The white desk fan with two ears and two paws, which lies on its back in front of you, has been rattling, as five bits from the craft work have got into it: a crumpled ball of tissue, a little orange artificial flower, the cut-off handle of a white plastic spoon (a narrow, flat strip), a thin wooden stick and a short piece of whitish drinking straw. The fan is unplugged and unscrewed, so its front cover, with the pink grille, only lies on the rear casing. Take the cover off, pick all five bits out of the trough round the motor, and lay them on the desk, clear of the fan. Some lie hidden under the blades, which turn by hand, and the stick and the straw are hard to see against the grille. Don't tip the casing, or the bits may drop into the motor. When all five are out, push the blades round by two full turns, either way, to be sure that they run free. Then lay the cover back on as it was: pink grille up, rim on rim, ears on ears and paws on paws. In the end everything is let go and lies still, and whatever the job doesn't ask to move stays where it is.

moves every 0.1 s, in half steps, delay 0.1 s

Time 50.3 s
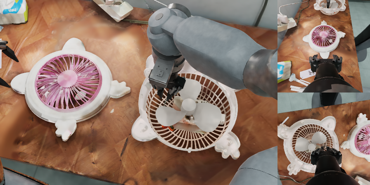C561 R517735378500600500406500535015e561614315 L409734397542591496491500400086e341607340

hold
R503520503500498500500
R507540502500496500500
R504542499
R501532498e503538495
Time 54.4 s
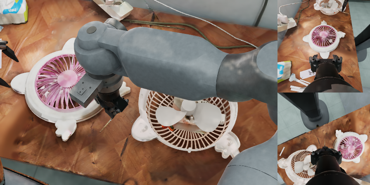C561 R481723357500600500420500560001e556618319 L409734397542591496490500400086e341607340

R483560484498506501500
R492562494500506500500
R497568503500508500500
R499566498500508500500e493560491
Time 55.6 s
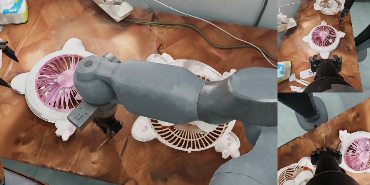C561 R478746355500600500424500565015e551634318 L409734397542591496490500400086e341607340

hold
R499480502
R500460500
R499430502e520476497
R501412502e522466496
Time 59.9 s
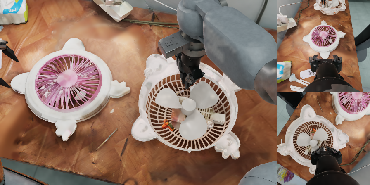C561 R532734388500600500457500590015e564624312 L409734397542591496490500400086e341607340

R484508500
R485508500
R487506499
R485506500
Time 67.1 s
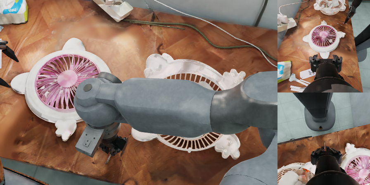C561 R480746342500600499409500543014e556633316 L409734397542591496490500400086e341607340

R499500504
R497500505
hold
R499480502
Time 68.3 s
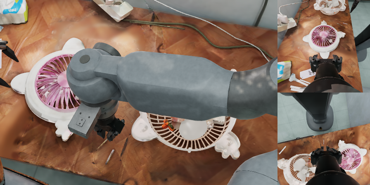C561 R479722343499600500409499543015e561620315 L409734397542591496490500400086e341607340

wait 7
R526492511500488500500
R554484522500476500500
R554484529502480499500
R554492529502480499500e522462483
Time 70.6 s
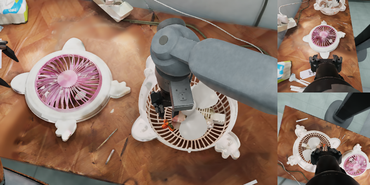C561 R517724358499600500401499486024e577611302 L409734397542591496490500400086e341607340

R505532505
R500534500
R498528501e483482519
R498522501e477468523
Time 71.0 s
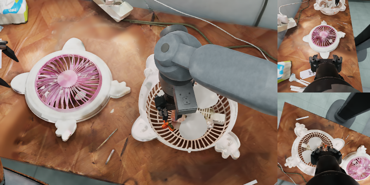C561 R518731358499600499401499485024e575611303 L409734397542591496490500400086e341607340

R507514504
R505512503
R499512502e483482515
R498514501e480476518
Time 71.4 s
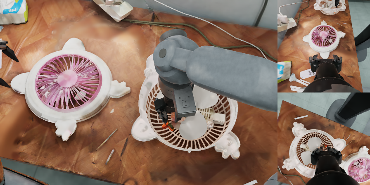C561 R519733359499600499401499485024e573608306 L409734397542591496490500400086e341607340

R505510505
R504510505
R501506504
Re491488507
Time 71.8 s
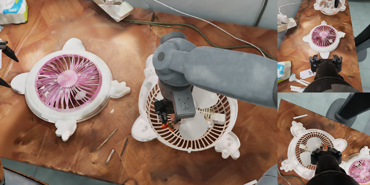C561 R519735359500600500401500485024e570606308 L409734397542591496490500400086e341607340

Re491486507
hold
hold
hold
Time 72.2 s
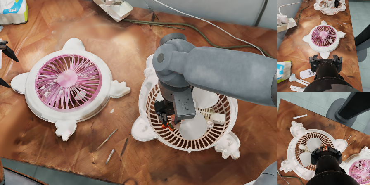C561 R519736359500600499401500485024e570605308 L409734397542591496490500400086e341607340

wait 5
R505504495500494500496
R512510490500486500500
R513524488500486500500
R507534488500488500500e485494513
R501532489498494501500e475488522
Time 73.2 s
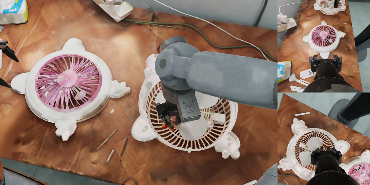C561 R520738358499600500403499476021e570606308 L409734397542591496490500400086e341607340

R508524498
R504512507499500498493
R498506509499500498493
R498502507500500500481e484490511
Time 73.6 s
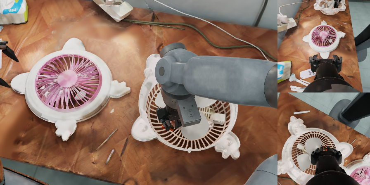C561 R521742359500600500403500475018e566605311 L409734397542591496490500400086e341607340

R499502502500500500484e490490507
R504500501499500498492
hold
hold
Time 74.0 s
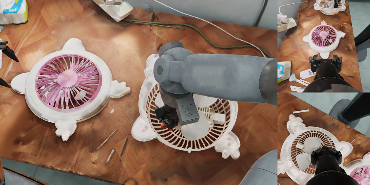C561 R520743359500600500403499475005e565604312 L409734397542591496490500400086e341607340

hold
R499484498
R498468499
R496438499
R496418499
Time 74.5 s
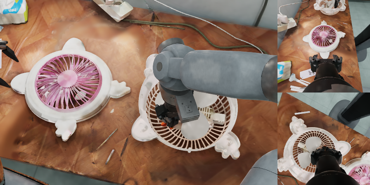C561 R520738359500600499403500475005e565600311 L409734397542591496490500400086e341607340

R497398503e500416477
R497392503e494408472
R501432502
R500478500
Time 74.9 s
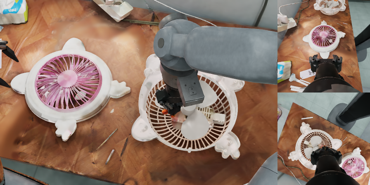C561 R520719360500600500403500475005e565586307 L409734397542591496490500400086e341607340

R498502494
R499502496
R499502496
R499502496
R499502496
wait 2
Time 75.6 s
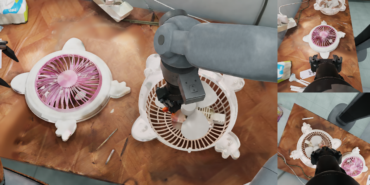C561 R520718359500600500403500475005e566584306 L409734397542591496490500400086e341607340

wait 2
R528500490500506500496
R557498482500514500496
R570498483502518499496
R566496484502518499496e518472468
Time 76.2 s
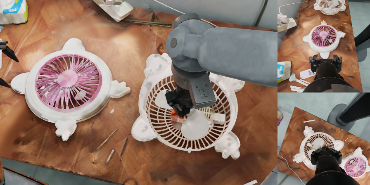C561 R527718356500600499402500481005e569584303 L409734397542591496490500400086e341607340

R569496481500518500496e510468470
R570494483501516498496
R570496483501518498496
R569496479500518500496
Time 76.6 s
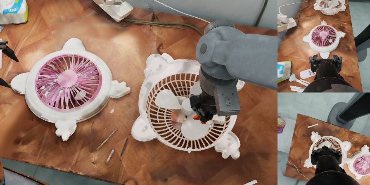C561 R540718352500600500400500493005e573580296 L409734397542591496490500400086e341607340

R570496483500518500496e512480470
R568496483502518499496e506476476
R575494485501518498496
R572496482499518498496
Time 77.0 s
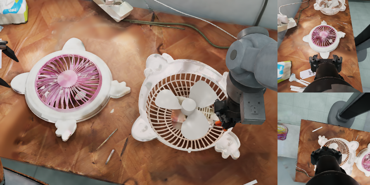C561 R554718348499600499400499506005e576577290 L409734397542591496490500400086e341607340

R570500484502520499496
R570502484502522499496e508490477
R570504484502522499496e502486485
R571512488501522498496
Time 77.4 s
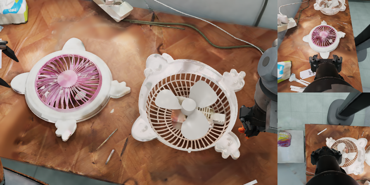C561 R567718343499600499402499520005e580577284 L409734397542591496490500400086e341607340

R569524487501524498496
R555526489499520498496
R535544492499518498496
R524560497502518499496e499532527
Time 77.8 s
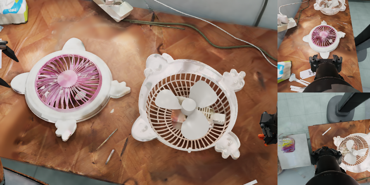C561 R578723341500600500406500534005e582579282 L409734397542591496490500400086e341607340

R519558493500516500496e498530530
R514558498499516498496
R507566504499516498496
R502562501499514498496
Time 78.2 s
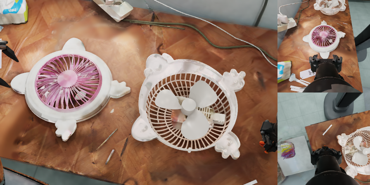C561 R581736340499600500411499546005e582586287 L409734397542591496490500400086e341607340

R503544503499508498496
R502534506
R502518508502500499522
R502504506502500499522
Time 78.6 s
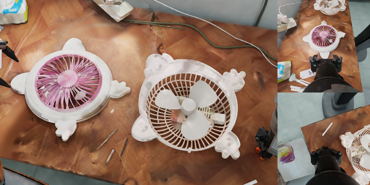C561 R581745339500600499413500550008e582593291 L409734397542591496490500400086e341607340

R504498507502500499517
R504498505502500499505
R504498505
R504498505
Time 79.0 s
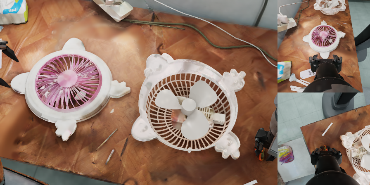C561 R581745339500600500414500550025e582592291 L409734397542591496490500400086e341607340

R501498504
R501478504
R501458502
R500432500
R499418496
R500410500
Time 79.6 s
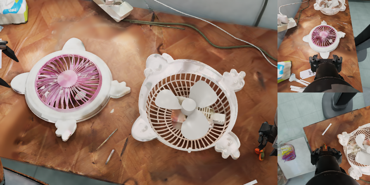C561 R582735340500600500414500550025e582586287 L409734397542591496490500400086e341607340

R499410498
R499448498e502472470
R499484498e504496486
R496502493
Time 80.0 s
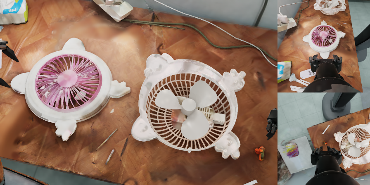C561 R582721341500600501414500550025e582577281 L409734397542591496490500400086e341607340

R496502495
R497502497
R497502497
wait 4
R479494520498504501500
R457488541500510500500
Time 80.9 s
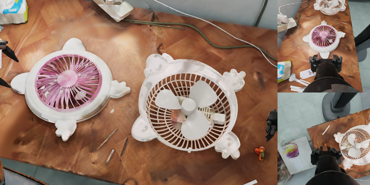C561 R581721340500600500414500551025e581577282 L409734397542591496490500400086e341607340

R450484558501510498500
R471490537
R470496540502504499500
R461500546500510500500
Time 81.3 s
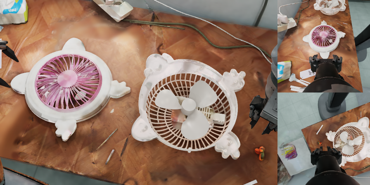C561 R572719348500600500417500556025e576576289 L409734397542591496490500400086e341607340

R449498556500510500500
R468498540501506498500e490514524
R470500540501506498496e491516521
R457500547502510501500
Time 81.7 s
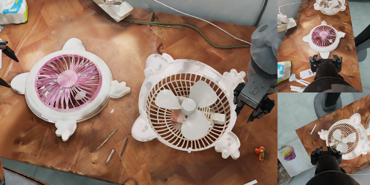C561 R564719356500600499421501561025e572578296 L409734397542591496490500400086e341607340

R448498558502510499500
R468498540502506499500
R468500540502506499500e489520522
R462500548500512500500e489528526
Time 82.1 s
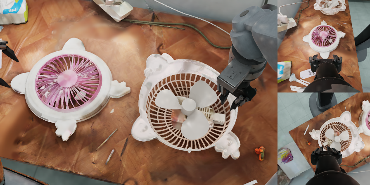C561 R555719365500600499426501567022e567582303 L409734397542591496490500400086e341607340

R444500559502510501500
R466498543502506499500
R467498538501506498495
R460500549501510498495e488538524
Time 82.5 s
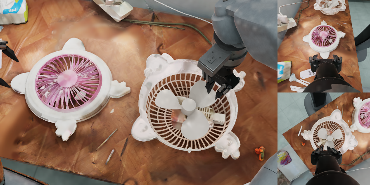C561 R546719374500600500430500571021e564587308 L409734397542591496490500400086e341607340

R445500557500510500500e489548528
R462500542501508504500
R464508541502508501500
R461518546502512499500
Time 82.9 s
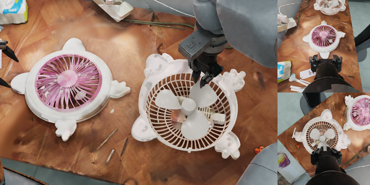C561 R538720381500600499434500575017e561593312 L409734397542591496490500400086e341607340

R451524549502510499500e477560529
R479542531e496572516
R496564514
R507558502
